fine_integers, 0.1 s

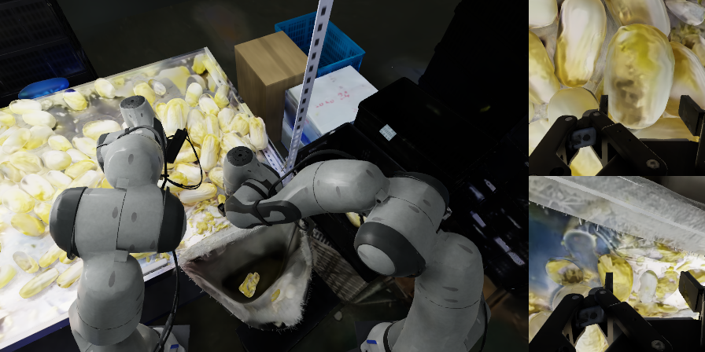R 441 125 117, 7 12 -99, -73 69 3, 66. L 580 383 153, 0 0 -100, -97 26 0, 71. Camera -85 31 1121, 55 -1 -84, -2 -100 0
44143,12502,11673,-11933,27758,1272,6584,57978,38321,15251,-19084,24954,27,7083

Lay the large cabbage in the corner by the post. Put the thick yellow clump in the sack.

48819,13840,9785,-13921,26504,1241,6613,57978,38321,15251,-19087,24942,25,7073
